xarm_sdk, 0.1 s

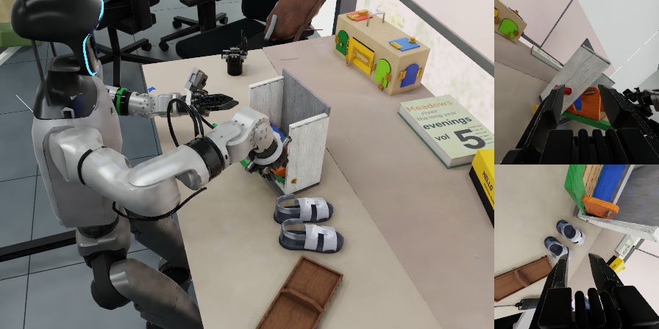R 353 -134 170, 36 28 -89, 69 56 46, 30. L 316 160 140, 93 -33 20, -37 -64 67, 50. Camera 159 -756 767, 16 73 -67, 98 -21 0
right.set_servo_cartesian([352.6, -133.6, 169.7, 152.9, 0.7, 128.7])
right.set_gripper_position(318)
left.set_servo_cartesian([315.6, 160.1, 140.1, 73.8, -45.7, 82.4])
left.set_gripper_position(527)

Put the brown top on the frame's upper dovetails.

right.set_servo_cartesian([350.4, -170.2, 147.8, 159.0, 7.5, 128.0])
right.set_gripper_position(322)
left.set_servo_cartesian([315.0, 170.1, 149.6, 70.6, -53.2, 83.5])
left.set_gripper_position(535)
